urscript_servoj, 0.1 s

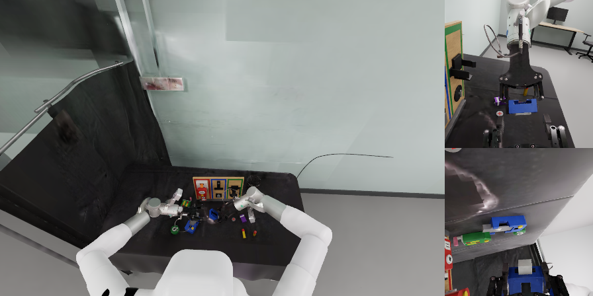R joints 88 34 -112 -74 -112 -10 -55, 423 -10 141, -20 75 -64, -97 -7 22, 46. L joints -50 48 73 -76 -63 -6 -58, 423 59 166, 5 -99 -17, -98 -8 20, 59. Camera -41 -64 1186, 67 5 -74, 8 -100 1
servoj([1.5401, 0.5990, -1.9607, -1.3002, -1.9632, -0.1664, -0.9542]) # right
rq_move(88) # right
servoj([-0.8726, 0.8438, 1.2665, -1.3338, -1.0917, -0.0961, -1.0173]) # left
rq_move(41) # left

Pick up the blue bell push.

servoj([1.5390, 0.5966, -1.9594, -1.2982, -1.9626, -0.1676, -0.9561]) # right
rq_move(139) # right
servoj([-0.8707, 0.8327, 1.2662, -1.3356, -1.0870, -0.0945, -1.0054]) # left
rq_move(37) # left
